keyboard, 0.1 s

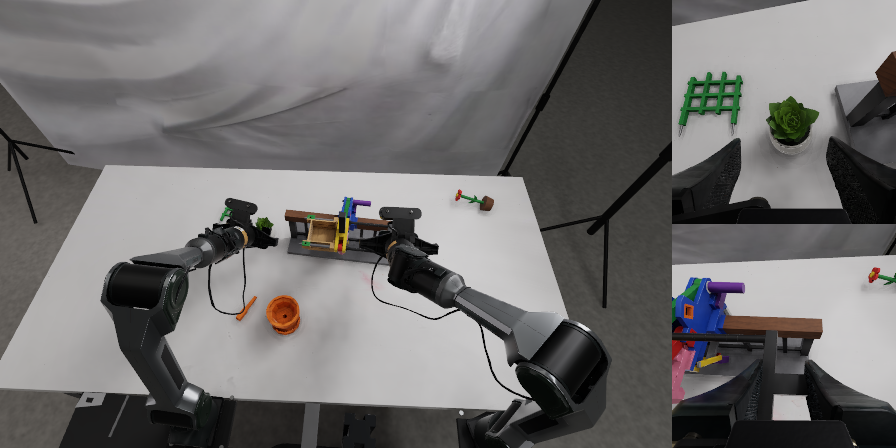R 134 718 463, 5 69 72, 100 1 -9, 33. L -216 826 557, 14 73 67, 97 4 -25, 70. Camera 910, 0 82 57, 100 0 0

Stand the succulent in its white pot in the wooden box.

R> x14 L> d1 f3 w1 e1
